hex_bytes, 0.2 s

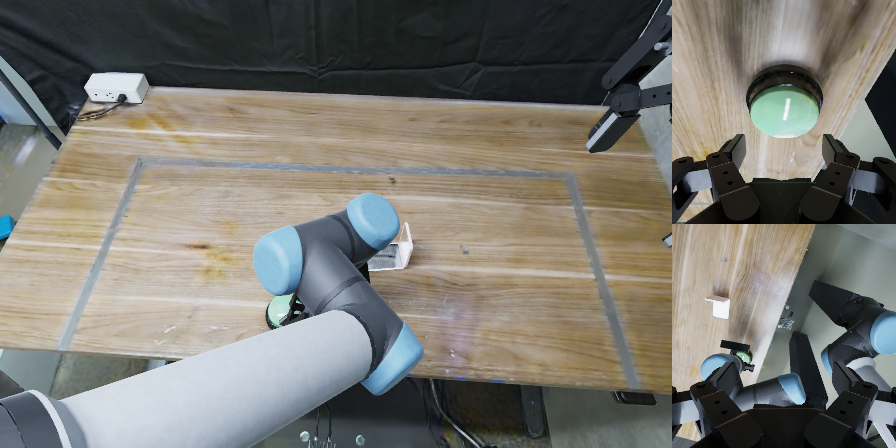R 228 255 195, -14 99 -4, 29 0 -96, 85. L -91 721 294, -49 87 -5, 9 0 -100, 69. Camera 794, 0 84 54, 100 0 0

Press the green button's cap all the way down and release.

80080080080080080000A80F805819808806802AC9
